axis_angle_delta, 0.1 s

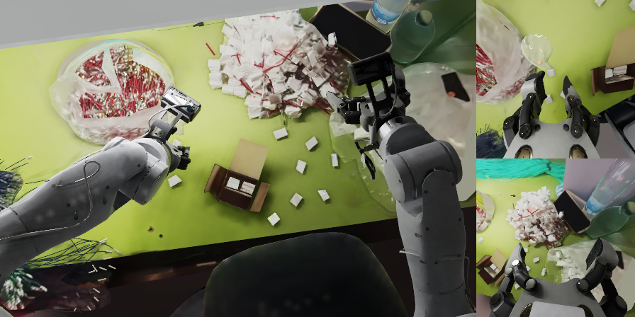R 455 -243 179, 79 12 -60, 15 -99 0, 121. L 424 112 60, 29 -26 -92, -68 -73 -1, 32. Camera 187 32 1277, 15 -3 -99, -19 -98 0

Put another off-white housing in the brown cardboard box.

left position: 0.3 0.9 -1.7; rotation: -0.27 -0.12 0.96 7.7; gripper: 3.1
